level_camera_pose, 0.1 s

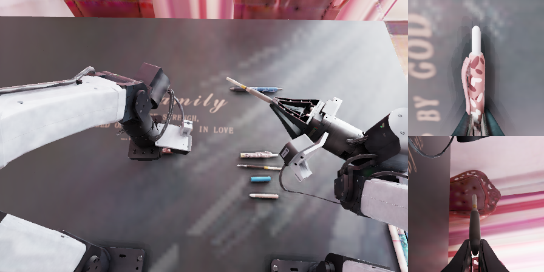R 128 382 237, -81 1 59, 8 -99 13, 9. L -144 544 212, 0 100 0, -1 0 -100, 9. Camera 557, -3 91 42, 100 3 0
R532595309419501559508401513009 L464636303500600500499500400009

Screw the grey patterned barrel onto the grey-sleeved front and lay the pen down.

R532595309419501559508401513000 L464633303500600500499500400000
